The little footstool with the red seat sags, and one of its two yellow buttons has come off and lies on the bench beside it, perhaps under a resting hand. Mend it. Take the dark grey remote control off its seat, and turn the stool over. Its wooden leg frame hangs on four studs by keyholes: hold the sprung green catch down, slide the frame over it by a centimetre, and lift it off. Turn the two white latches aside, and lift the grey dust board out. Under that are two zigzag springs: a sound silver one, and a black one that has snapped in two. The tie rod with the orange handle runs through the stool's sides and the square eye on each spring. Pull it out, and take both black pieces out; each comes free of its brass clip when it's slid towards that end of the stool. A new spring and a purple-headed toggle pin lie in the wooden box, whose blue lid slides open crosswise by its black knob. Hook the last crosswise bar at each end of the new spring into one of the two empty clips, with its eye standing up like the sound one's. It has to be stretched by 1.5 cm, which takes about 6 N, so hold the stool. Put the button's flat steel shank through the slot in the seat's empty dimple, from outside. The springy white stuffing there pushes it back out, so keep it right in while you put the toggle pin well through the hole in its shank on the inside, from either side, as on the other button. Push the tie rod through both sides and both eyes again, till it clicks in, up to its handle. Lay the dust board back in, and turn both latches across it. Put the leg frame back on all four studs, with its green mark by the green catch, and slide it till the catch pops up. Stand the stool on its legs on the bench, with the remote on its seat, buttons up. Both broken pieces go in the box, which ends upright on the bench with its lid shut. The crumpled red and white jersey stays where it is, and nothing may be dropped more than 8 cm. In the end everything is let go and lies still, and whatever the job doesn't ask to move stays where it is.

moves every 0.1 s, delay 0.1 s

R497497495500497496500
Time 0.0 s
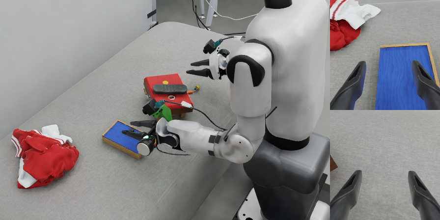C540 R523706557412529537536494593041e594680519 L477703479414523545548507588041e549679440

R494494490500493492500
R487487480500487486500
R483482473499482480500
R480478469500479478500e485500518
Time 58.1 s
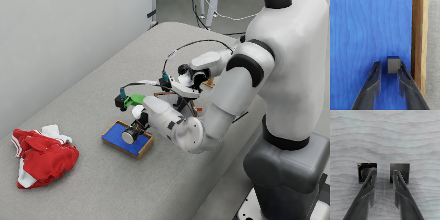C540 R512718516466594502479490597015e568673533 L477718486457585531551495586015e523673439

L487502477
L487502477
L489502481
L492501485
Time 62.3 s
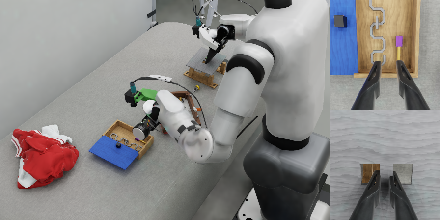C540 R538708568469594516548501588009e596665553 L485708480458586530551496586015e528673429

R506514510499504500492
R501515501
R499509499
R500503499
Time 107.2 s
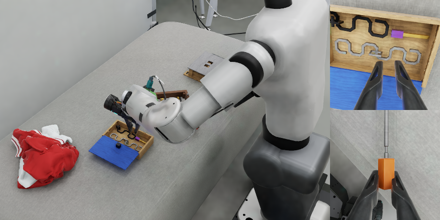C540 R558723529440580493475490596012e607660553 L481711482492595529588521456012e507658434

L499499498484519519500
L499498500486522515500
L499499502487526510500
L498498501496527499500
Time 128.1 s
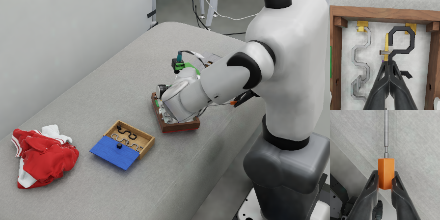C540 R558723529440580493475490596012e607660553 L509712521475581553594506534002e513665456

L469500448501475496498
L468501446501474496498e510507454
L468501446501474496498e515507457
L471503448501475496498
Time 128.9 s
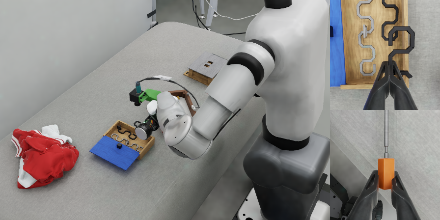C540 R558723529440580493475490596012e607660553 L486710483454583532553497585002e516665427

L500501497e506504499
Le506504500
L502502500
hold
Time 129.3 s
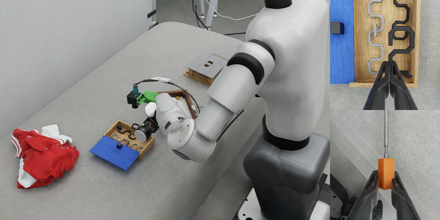C540 R558723529440580493475490596012e607660553 L485710481453583531551497586002e518666426

hold
hold
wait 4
L502506501500500498498
L504512501500500497498
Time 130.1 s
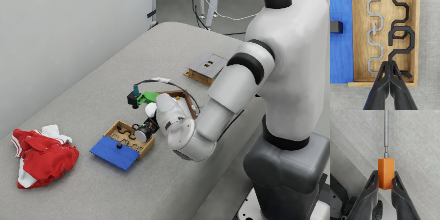C540 R558723529440580493475490596012e607660553 L485711481454583531551496586002e518666427

L505517502501501497498
L505520502501501496498
L504518501e512511508
L503515501e513511507
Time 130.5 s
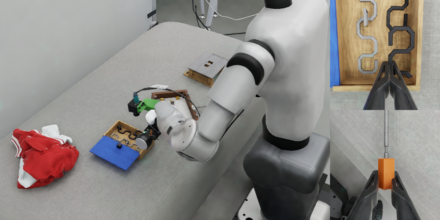C540 R558723529440580493475490596012e607660553 L487718482458585532552493585002e520669429

L503512500
L502508500
L501503500
hold
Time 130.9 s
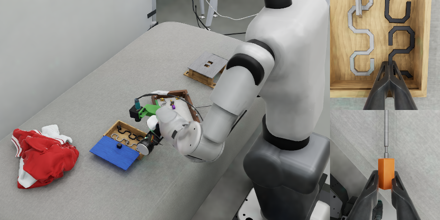C540 R558723529440580493475490596012e607660553 L488723482458585532552493585002e523671431

hold
hold
L500500500500500500514
L500500500500500500507
hold
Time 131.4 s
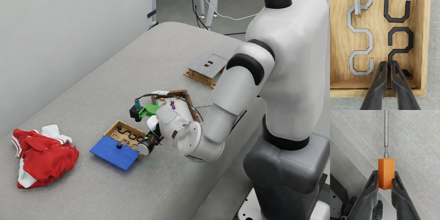C540 R558723529440580493475490596012e607660553 L488723482459585532552493585008e523672431

hold
hold
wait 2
L500492499
L500485498
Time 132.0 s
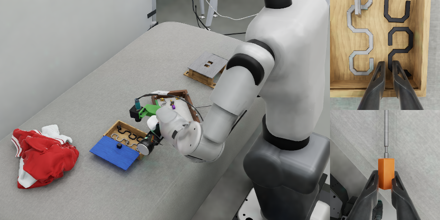C540 R558723529440580493475490596012e607660553 L488722482458585532552493585008e523671430

L497481491494501491517
L493479485488501482517
L490483488489501485509e485490502
L492490491491501489500e492496505
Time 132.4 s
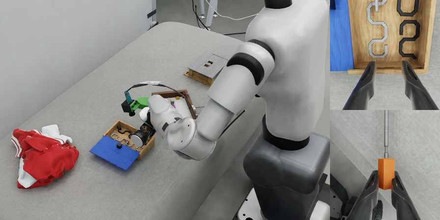C540 R558723529440580493475490596012e607660553 L487715478474594522552494585024e518667428

L496495496496500494500
L497497500
hold
hold
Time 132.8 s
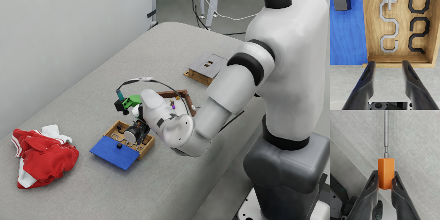C540 R558723529440580493475490596012e607660553 L486713476482597517552495586024e516666430

L499506500
L499512501
L501515502
L502516501
L502515501
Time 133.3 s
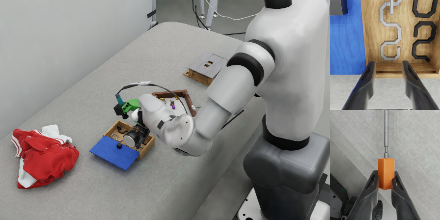C540 R558723529440580493475490596012e607660553 L485718476481597517551495586024e517667431

L502513501
L502507500
L502503500e505504501
Le504504501
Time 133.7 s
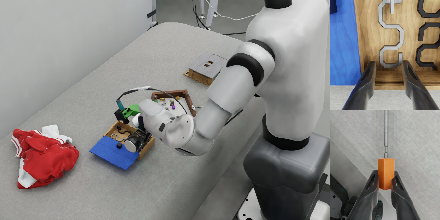C540 R558723529440580493475490596012e607660553 L485722476482597517552495586024e518669433

hold
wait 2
L501501500
L501502501
L500502501
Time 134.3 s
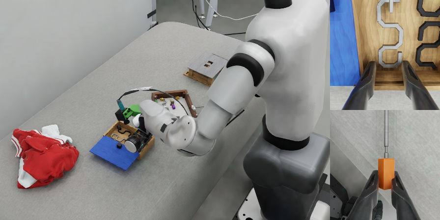C540 R558723529440580493475490596012e607660553 L486722476482597517551495586024e519669434

L500502501
L500503501
L499502501
L499502501
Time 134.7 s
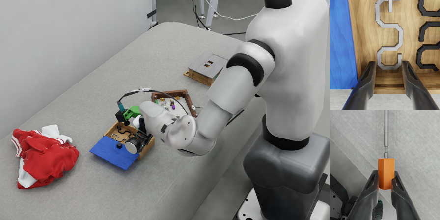C540 R558723529440580493475490596012e607660553 L486723476482597517551495586024e519670434

L499502501
L500500500
L500500500
hold
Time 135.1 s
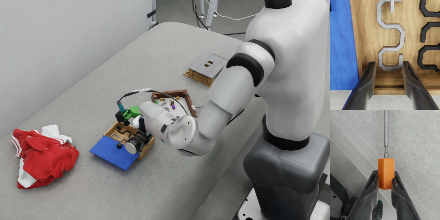C540 R558723529440580493475490596012e607660553 L486723477482597517551495586025e519670434

hold
hold
hold
L500500500500500500506
L500499500500500500506
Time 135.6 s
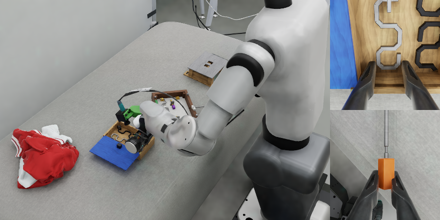C540 R558723529440580493475490596012e607660553 L486723477482597517552494585026e519670434

hold
hold
L499501500
L499502500
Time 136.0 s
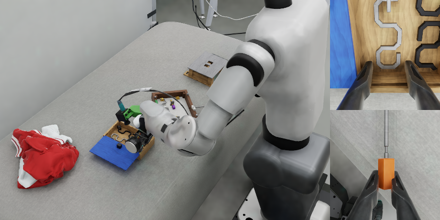C540 R558723529440580493475490596012e607660553 L486723477482597517552495586030e519670434

L499501502
L499502502
L499502501
L500500500
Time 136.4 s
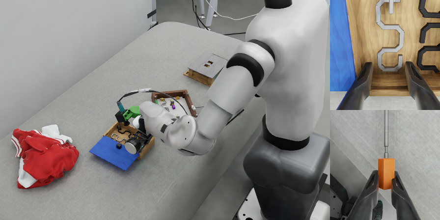C540 R558723529440580493475490596012e607660553 L486723477482597517551495586030e519670434

L500500500
hold
hold
hold
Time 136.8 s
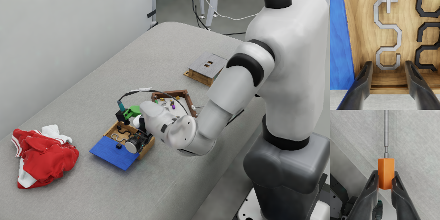C540 R558723529440580493475490596012e607660553 L486723477482597517552494585030e519670434

hold
L498500500500500500493
L497500501500500500493
L498499502500500500472
L499499502500500500475
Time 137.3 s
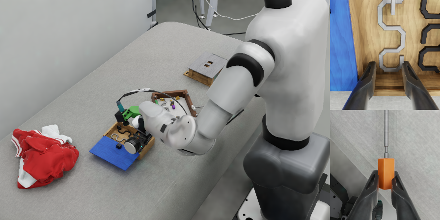C540 R558723529440580493475490596012e607660553 L485723476482597517551495586021e519670434

L499499501500500500482
L500499501500500500482
L500499501500500500482
hold
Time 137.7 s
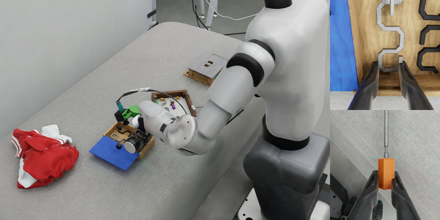C540 R558723529440580493475490596012e607660553 L485723477482597516551495586019e519670435

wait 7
L500500501501500500514
L500500501501500500508
hold
hold
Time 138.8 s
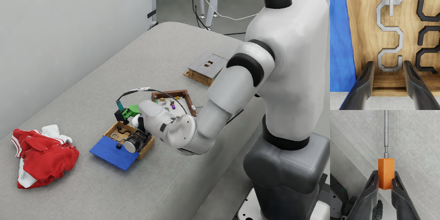C540 R558723529440580493475490596012e607660553 L485723477482597517551495586027e519670435

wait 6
L500502500
L499503500
L499502500
L500500500
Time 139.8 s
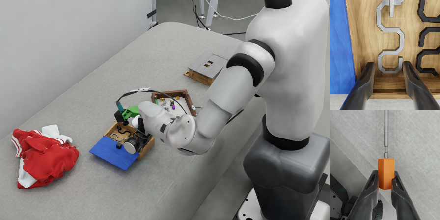C540 R558723529440580493475490596012e607660553 L485723477482597517551494586026e519670435

hold
L500499500
hold
hold
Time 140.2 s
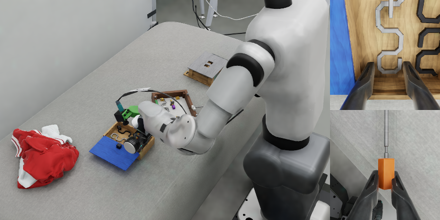C540 R558723529440580493475490596012e607660553 L485723477482597518551494586026e519670435

L500500499500500500473
L500500499500500500473
L500500499500500500481
L500500500500500500481
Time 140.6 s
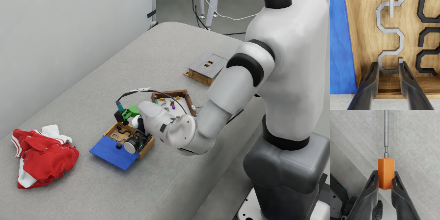C540 R558723529440580493475490596012e607660553 L485723477482597518551494586019e518670435

L500500500500500500481
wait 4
R501494499 L500494499
R502488499 L500487499
R493478500497501503490 L500478498
R483469500495502505490 L501472497
R464478503491503509490 L514476509499509501490
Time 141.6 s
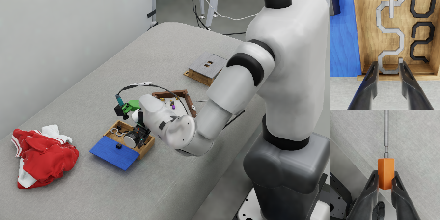C540 R556716529438578491476492597012e607658555 L485716477482597518551494586019e518668432

R449491506487505513490 L527481522498517503490
R443496507487506514490 L535492532498523504490e503507514
R443496507487506513490 L539502538498526504490e506512523
R449496506487506512490 L543506540498527503490
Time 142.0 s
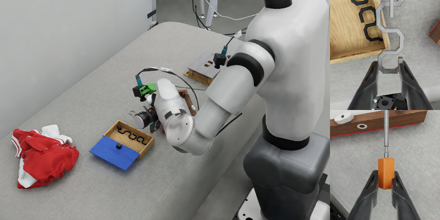C540 R535712531425564482483507598012e601662554 L497711486483597519573499569019e517668434

R454496505489505512490e477519484 L542505540498527503490
R468498503493503508490e483514487 L538505536498524503490
R481498502495502505490 L534504533499522503490
R491499502497501502490 L523503523499516502490
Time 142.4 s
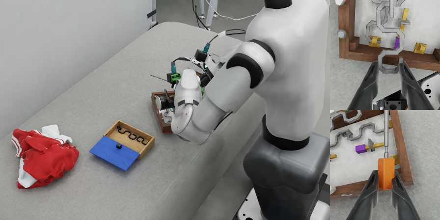C540 R519711533416550479487519597012e592669549 L515714502487597521593504537019e520672446

R497499501 L513501514499509502490
L505500506500504502490
L502499502
hold
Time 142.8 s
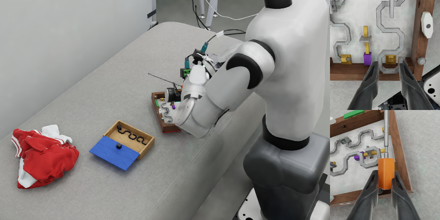C540 R518711533415549479487520597012e591670548 L520714507488597522597507525019e521672452

hold
hold
L499504501
L498508503
L499511504
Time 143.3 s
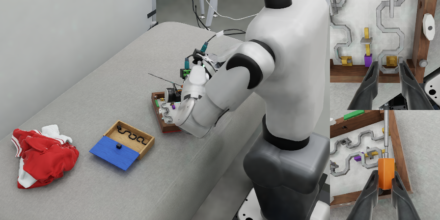C540 R518711533415549479488521597012e591670548 L520715507487597522596507525019e521672452

L500512504
L500509503
L500506503
L501503502
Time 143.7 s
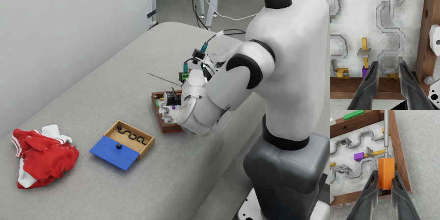C540 R518711533415549479488521597012e591670548 L519719509487597522596507525019e522673454

hold
hold
hold
L501501501
L501502502
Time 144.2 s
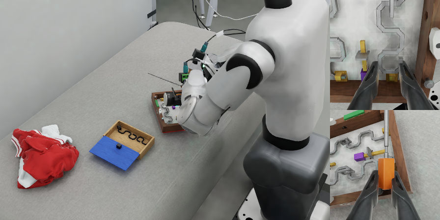C540 R518711533415549479488521597012e591670548 L519720509487597522596507525019e523673454

L500503501
L500502501
L500502501
L500503501
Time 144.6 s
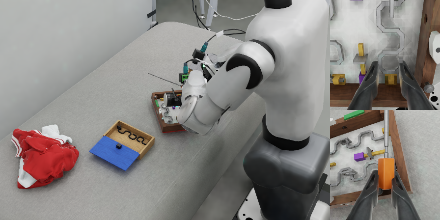C540 R518711533415549479488521597012e591670548 L519721510487597522597507525019e523673455

L500504500
L500503500
hold
L501500499499500499490
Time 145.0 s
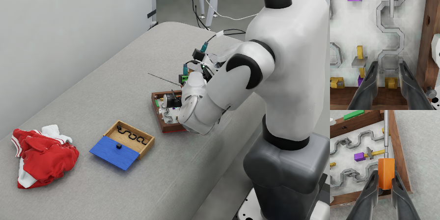C540 R518711533415549479488521597012e591670548 L519722510487597522597507525019e523673455

L501500498
L501499497498500499490
L500500497
L500500497
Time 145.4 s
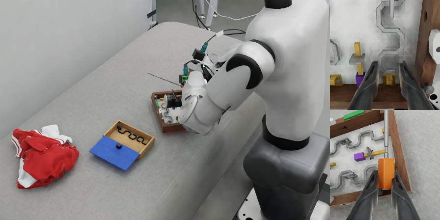C540 R518711533415549479488521597012e591670548 L520722509488597521597506525019e523673455

L499499497498500500490
L500499496e494497500
L500499497
L498500499
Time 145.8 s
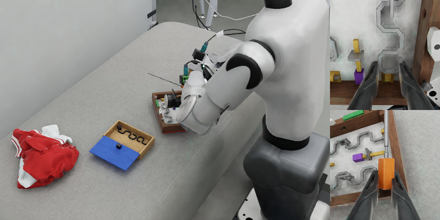C540 R518711533415549479488521597012e591670548 L520721508489598519597506525019e522672455

hold
hold
hold
R496501497
R493503494
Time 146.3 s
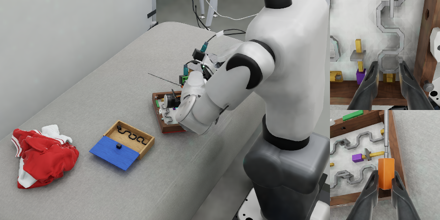C540 R517711533415548479488521597012e590670548 L520721508489597519597507525019e522672455

R490505490502500500490
R487506488
R490506492
R494507498
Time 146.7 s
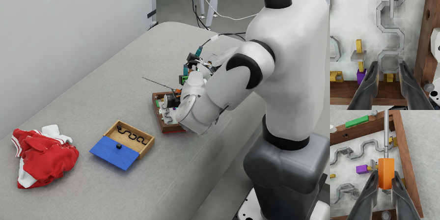C540 R513713529415549480488519597012e586672545 L519721508488597519597507525019e522672455

R498505499
R500502499
hold
hold
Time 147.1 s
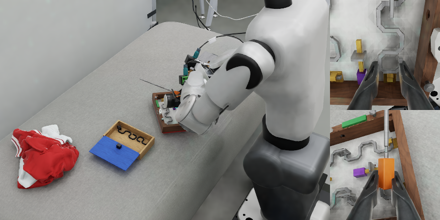C540 R511714529415549480488519597012e585672544 L519721508488597519597507525019e522672455

R500502499
R500503499
R500502500
R500503501
R500503500
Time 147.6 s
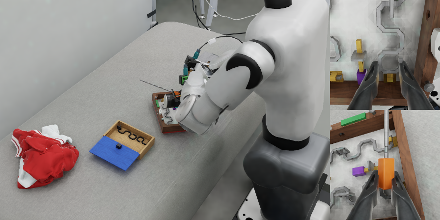C540 R511715529415549480488519597012e584672544 L519721508488597519597507525019e522672455

R500503500
R500503500
R500504501
R500504501
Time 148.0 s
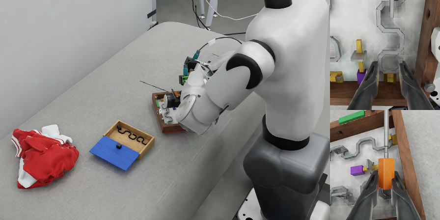C540 R511716529415548480488519597012e584673544 L519721508488597519597507525019e522672455

R500500500
R500500500
hold
hold
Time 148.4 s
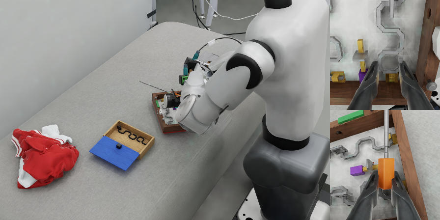C540 R511716529415549480488519597012e583673543 L519721508488597519597507525019e522672455

L501500497
L501500494
L501501492499501500490
L501501493
L501501492
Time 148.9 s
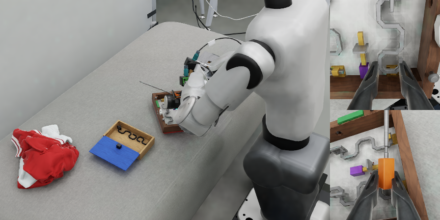C540 R511716529415549480488519597012e583673543 L520721506489598519597507524019e521672453

L502501492
L502501492
L501501492499501500490
L501502495
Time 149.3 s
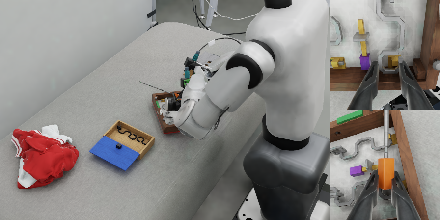C540 R511716529415549480488519597012e583673543 L520721504489598519597507524019e521672451

L501502497
L501502497
L501502497
L501502497
L501502497
L501502497
L501502498
L502501498499498499490
L504501499499497499490
L503501499
